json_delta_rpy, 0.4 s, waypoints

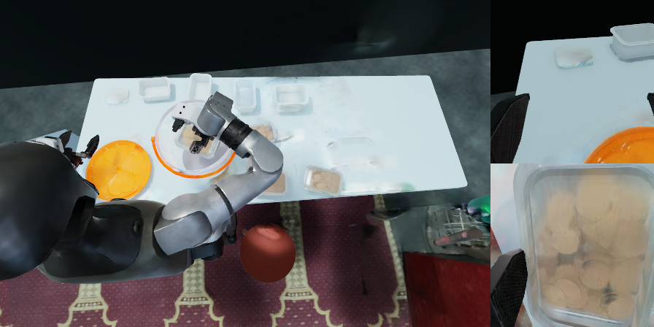R 236 -130 132, -6 43 -90, 90 -37 -24, 72. L 295 211 111, 93 -25 -29, -25 -97 3, 82. Camera -17 -239 764, 27 -2 -96, -9 -100 0

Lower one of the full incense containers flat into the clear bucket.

{"right": {"position": {"x": -1.8, "y": -2.7, "z": -66.3}, "rotation": {"roll": -11.2, "pitch": 1.3, "yaw": 3.5}, "grip": 0.39}, "left": {"position": {"x": 0.0, "y": 0.1, "z": 0.0}}}
